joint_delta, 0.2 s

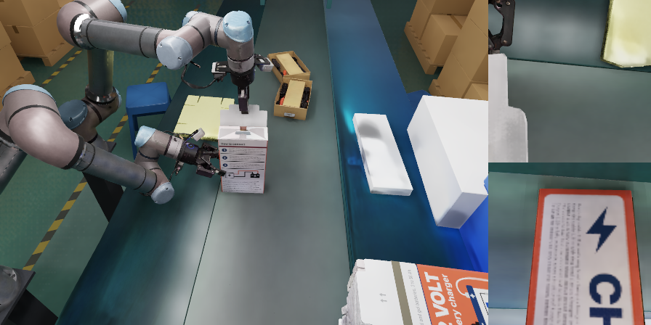R joints 131 -42 95 -203 -121 18, 606 211 112, 90 8 -43, -9 100 0, 69. L joints 73 -68 65 -84 -75 -22, 670 309 330, 4 26 -96, -9 96 26, 87. Camera 789 -594 961, -10 70 -71, 99 14 0

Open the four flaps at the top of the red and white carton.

R500500500500500500459 L534486543440442536500
